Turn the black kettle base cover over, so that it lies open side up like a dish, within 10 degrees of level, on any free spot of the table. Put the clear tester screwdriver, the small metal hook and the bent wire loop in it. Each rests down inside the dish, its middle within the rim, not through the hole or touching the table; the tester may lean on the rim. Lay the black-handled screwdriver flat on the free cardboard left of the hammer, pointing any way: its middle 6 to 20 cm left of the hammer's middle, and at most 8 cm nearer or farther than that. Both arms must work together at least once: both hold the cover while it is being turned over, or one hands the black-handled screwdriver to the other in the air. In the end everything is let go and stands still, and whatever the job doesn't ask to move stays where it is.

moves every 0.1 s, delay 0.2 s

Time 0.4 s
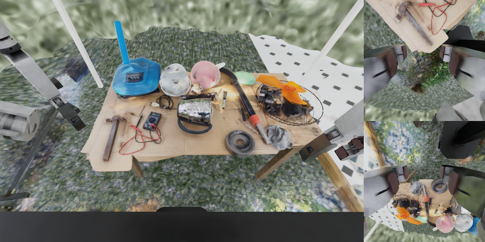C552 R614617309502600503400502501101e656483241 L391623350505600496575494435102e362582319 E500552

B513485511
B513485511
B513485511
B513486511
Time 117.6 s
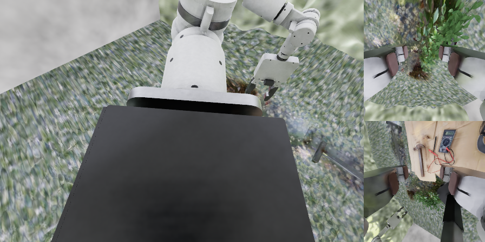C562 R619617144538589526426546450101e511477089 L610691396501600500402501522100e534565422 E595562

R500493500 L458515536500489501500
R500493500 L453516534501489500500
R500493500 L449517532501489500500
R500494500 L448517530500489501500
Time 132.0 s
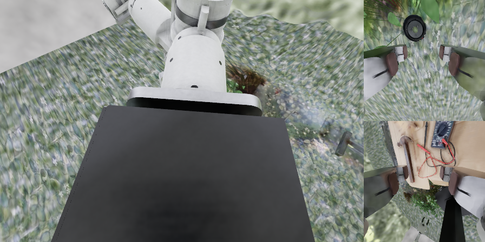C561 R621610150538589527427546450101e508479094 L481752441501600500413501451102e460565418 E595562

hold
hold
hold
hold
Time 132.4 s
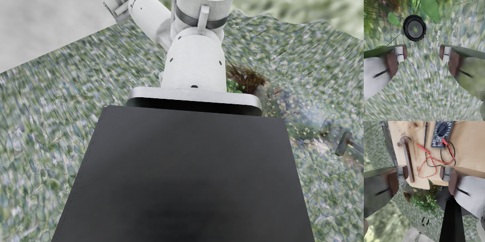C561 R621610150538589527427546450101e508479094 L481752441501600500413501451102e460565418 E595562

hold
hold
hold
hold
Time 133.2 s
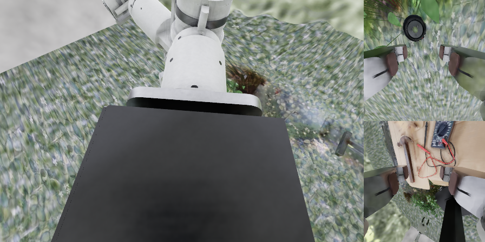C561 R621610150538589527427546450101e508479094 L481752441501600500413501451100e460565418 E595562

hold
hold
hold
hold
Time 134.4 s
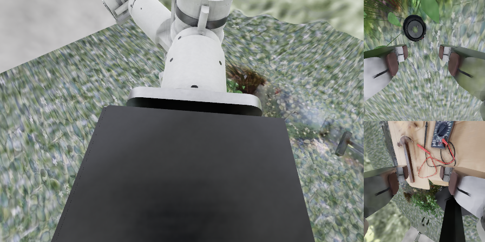C561 R621610150538589527427546450101e508479094 L481752441501600500413501451100e460565418 E595562

hold
hold
hold
hold
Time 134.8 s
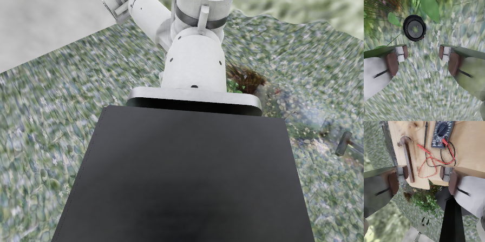C561 R621610150538589527427546450101e508479094 L481752441501600500413501451100e460565418 E595562

hold
hold
hold
hold
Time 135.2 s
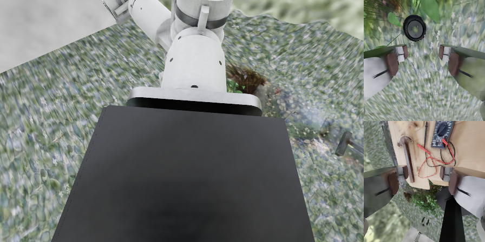C561 R621610150538589527427546450101e508479094 L481752441501600500413501451100e460565418 E595562

hold
hold
hold
hold
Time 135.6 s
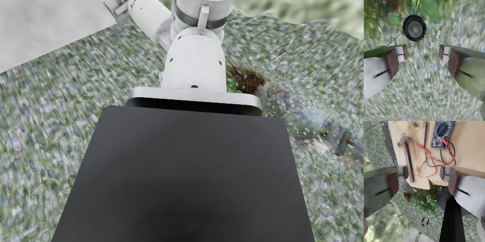C561 R621610150538589527427546450101e508479094 L481752441501600500413501451100e460565418 E595562

hold
hold
hold
hold
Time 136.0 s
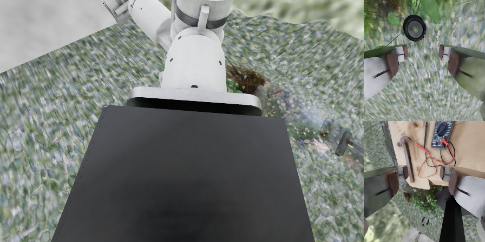C561 R621610150538589527427546450101e508479094 L481752441501600500413501451100e460565418 E595562

hold
hold
hold
hold
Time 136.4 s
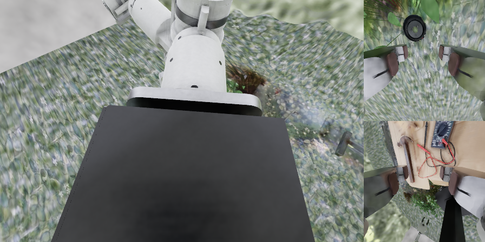C561 R621610150538589527427546450101e508479094 L481752441501600500413501451100e460565418 E595562

hold
hold
hold
hold
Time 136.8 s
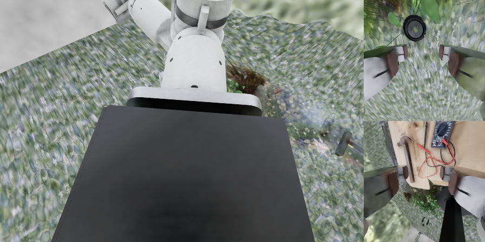C561 R621610150538589527427546450101e508479094 L481752441501600500413501451101e460565418 E595562

hold
hold
hold
hold
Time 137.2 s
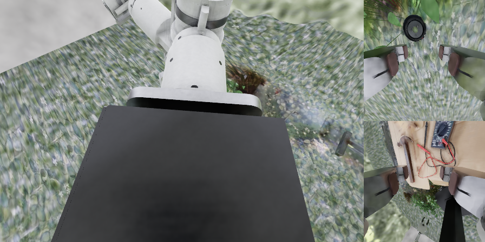C561 R621610150538589527427546450101e508479094 L481752441501600500413501451102e460565418 E595562

hold
hold
hold
hold
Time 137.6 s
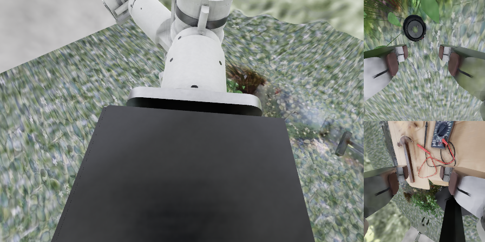C561 R621610150538589527427546450101e508479094 L481752441501600500413501451102e460565418 E595562

R500500500 L502504500500505500500
R500498500 L503507500500511500500
R500495500 L507514500500524500500
R500493500 L510521501500535500500
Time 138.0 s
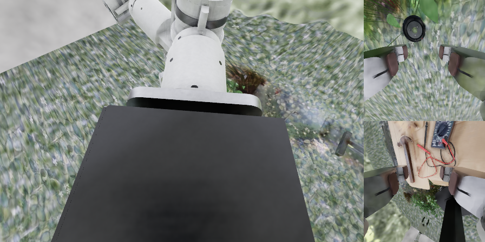C561 R621610150538589527427546450101e508478094 L482753440501600500411501455101e462566419 E595562

R501489500 L511525501500540500488
R501487500 L512526502500543501490
R501484500 L513527500500541501500
R501482500 L513529499500538500500
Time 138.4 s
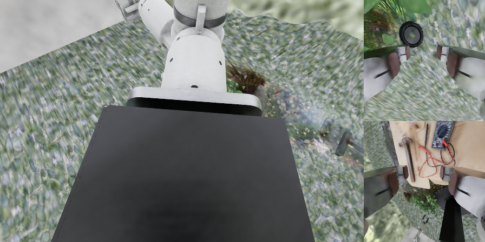C561 R621606150537589527427546450101e507478094 L486761441501600500400501509087e471572423 E595562

R501483500 L513539495499525500500
R500485500 L514548492499514500500
R501488500 L515551489500507499500e515551487
R501491501 L517551488e517551483
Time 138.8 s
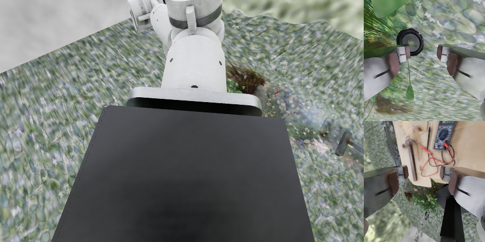C561 R621599150537589527427546450101e504477096 L490776440500600500416500554090e481585424 E595562

R500495500 L512536489
R500497500 L508522492
L503511497500500500505
L502503499500500500505
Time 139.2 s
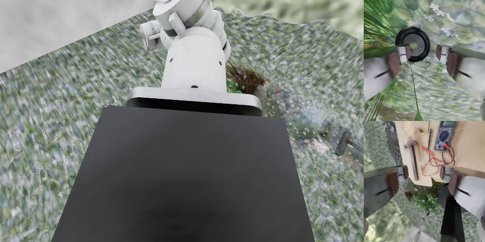C561 R621596150538589527427546450101e503476097 L495794436501600500418501557085e487602420 E595562

hold
hold
hold
hold
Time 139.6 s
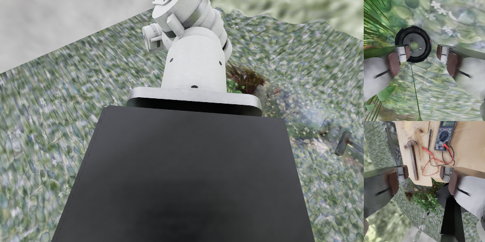C561 R621595150538589527427546450101e503476097 L495795435501600500418501557087e489604419 E595562

R500507500e500507501 L500508500500500500505e502507501
R500514500e500514501 L500515500e502514501
R500518500e501518500 L501517500e501517501
R500518500e501518500 L501517500e500517501
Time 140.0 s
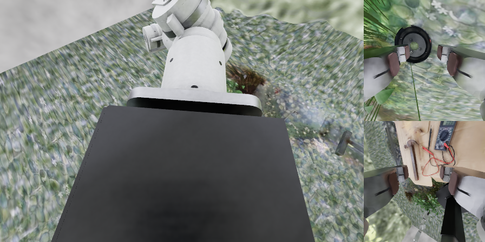C561 R621597150538589527427546450101e503478097 L495797435501600500418501557089e489606419 E595562

R500518500e500518501 L500518500e500518500
R500518500e500518500 L500518500500500500506e500518500
R500512500e501512500 L500512500e500512500
R500505500e500506500 L500506500e500505500
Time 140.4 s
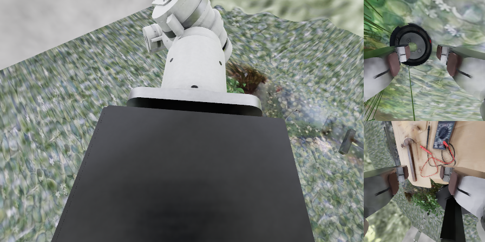C562 R624594148538589527427546449101e506474094 L495794433501600500417500556089e490603416 E595562

R500503500e500503500 L500503499e499503500
R500503500e500504501 L499503500e498503501
R499503500e499505501 L500503500500500500505e498503501
R500503500e499506501 L500503500e499503502
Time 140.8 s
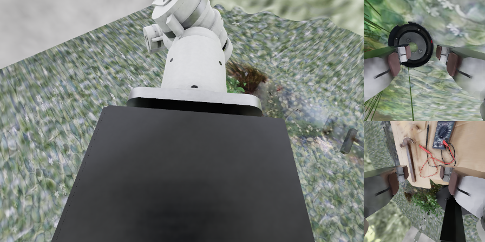C562 R621592144538589527427546450101e503472091 L496793429501600500418501557087e491602413 E595562

R500503500e499507501 L500503500e499503503
R500504499e500505501 L500503500e500503501
R500503500e500504501 L501503499e500503501
R500503500e500505501 L500503500500501500505e500503501
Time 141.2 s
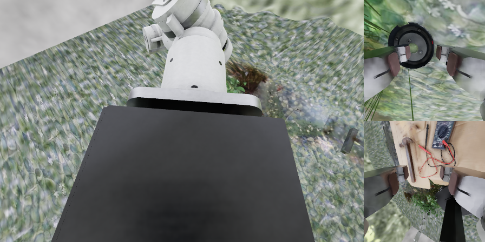C562 R621592143538589527427546450101e502472091 L496793429501600500417501556085e490602412 E595562

R500503500e500506501 L500503500e499503502
R500503500e499507501 L500503500e499503502
R500504500e500505501 L500504500e500504501
R500503500e500504501 L500503500e500503501
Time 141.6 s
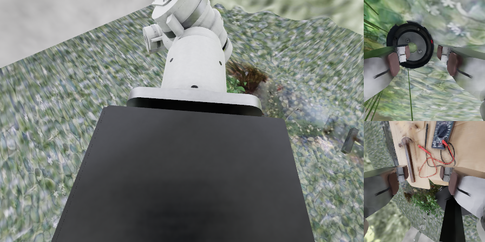C562 R623593145538589527427546449101e505473091 L495794430501600500417501556088e489602413 E595562

R500503500e500505501 L500503499500500500505e500503501
R500504500e500506501 L500503500500500500505e500503502
R500503500e499507501 L500503500e499503502
R500503500e500505501 L501503500e500503501
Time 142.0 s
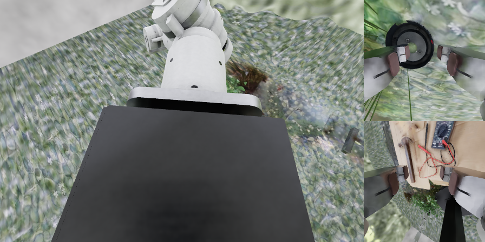C562 R623593145538589527427546449101e505473091 L495794430501600500417501556090e489603413 E595562

R500502500e500503501 Le500502501
Re500503501 Le499501501
Re500503501 L499501500500500500506e500501501
Re499503501 Le500501501
